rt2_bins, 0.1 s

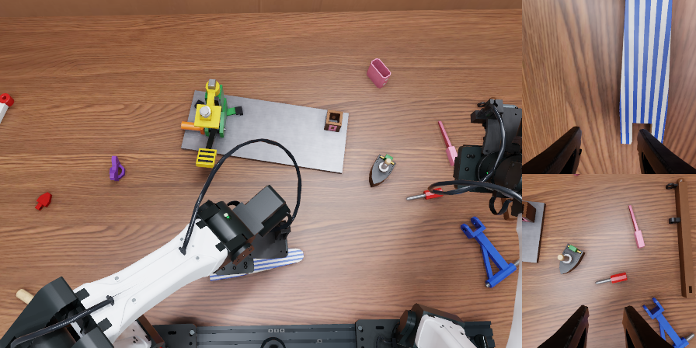R 272 -316 231, 45 -4 -89, -8 -100 0, 27. L 173 75 69, 12 2 -99, -99 -6 -12, 40. Camera 27 32 912, 33 -1 -95, -2 -100 0

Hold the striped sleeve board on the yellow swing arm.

0 128 128 128 128 128 128 180 126 128 128 127 129 129 143
